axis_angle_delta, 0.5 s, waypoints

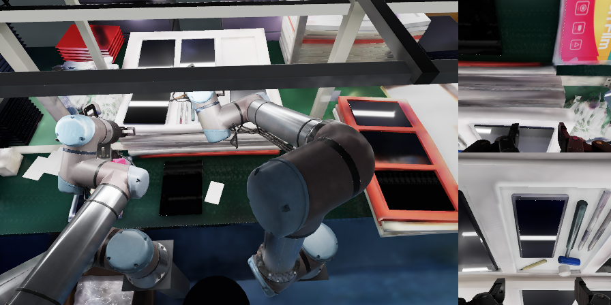R 559 53 273, 71 0 -71, 0 100 0, 81. L 394 346 255, 61 0 -79, 0 100 0, 50. Camera -189 2 972, 56 -3 -83, -5 -100 1

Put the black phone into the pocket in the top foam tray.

done
